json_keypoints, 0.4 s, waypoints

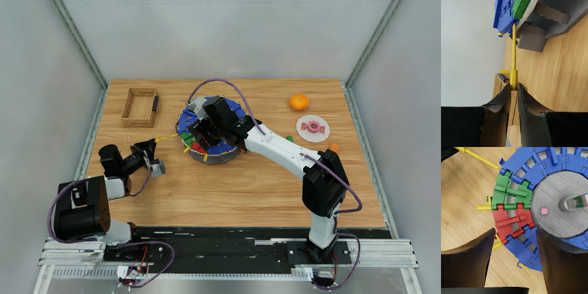R 347 74 167, 46 58 -67, 78 -63 0, 60. L 360 270 108, 73 -65 -20, -37 -14 -92, 9. Camera -142 -3 941, 50 2 -86, 2 -100 -2
{"right": {"points": [291.5, 5.2, 247.8, 316.0, 99.1, 166.8, 378.0, 49.3, 166.9]}, "left": {"points": [272.2, 347.7, 131.6, 354.8, 267.8, 94.0, 365.7, 271.8, 121.0]}}

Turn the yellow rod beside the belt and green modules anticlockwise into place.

{"right": {"points": [290.8, 5.5, 247.9, 316.1, 99.3, 166.9, 377.7, 48.8, 166.9]}, "left": {"points": [272.5, 344.0, 131.0, 356.7, 264.4, 98.4, 364.0, 267.2, 116.7]}}
